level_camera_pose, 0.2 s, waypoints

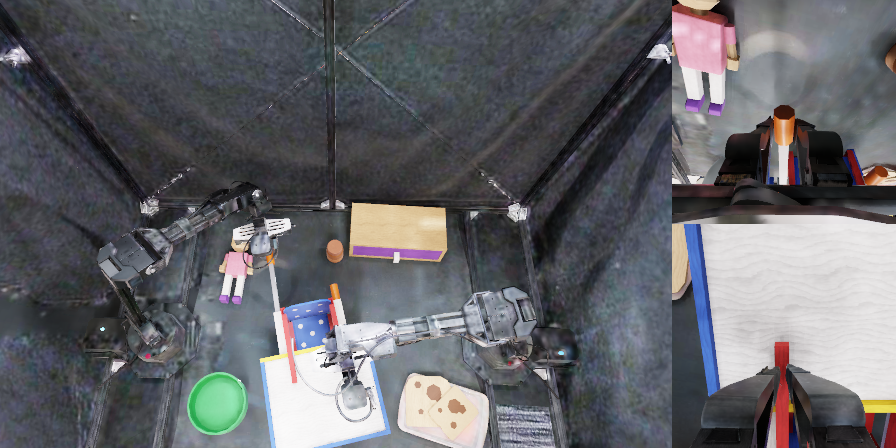R 17 1077 156, 2 100 -6, -98 1 -21, 2. L -184 1126 443, 10 90 -42, 98 -1 21, 19. Camera 1260, 0 90 43, 100 0 0
R504769289502600494402501479002 L454781361510590458598499521019

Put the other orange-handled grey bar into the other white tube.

R504771289504600494402503479002 L455782359510590458598498521000
